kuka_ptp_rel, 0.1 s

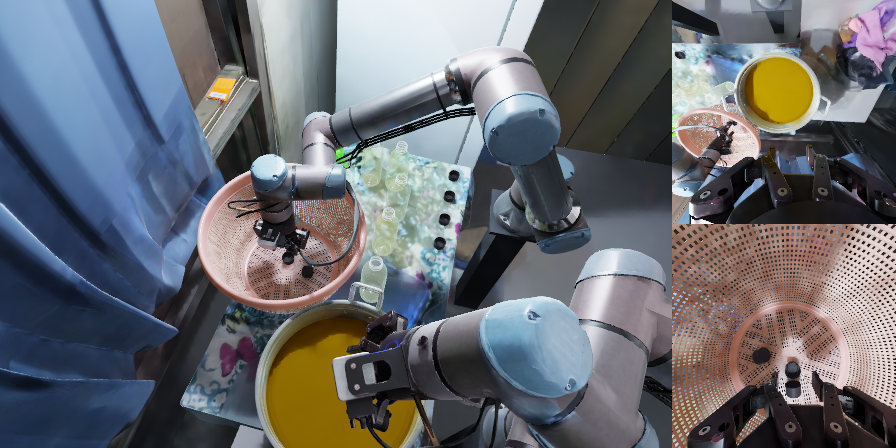R joints 105 -57 85 -118 -89 106, 619 2 84, -1 0 -100, 100 0 -1, 54. L joints 72 -127 111 -103 -82 -14, 372 359 442, 50 -2 -86, 4 100 0, 52. Camera 356 505 1036, 13 -53 -84, -97 -24 0

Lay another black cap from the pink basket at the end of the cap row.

R: PTP_REL {A1 -0.03, A2 0.94, A3 0.68, A4 -1.61, A5 0.00, A6 -0.03}
R: GRIP(54.3)
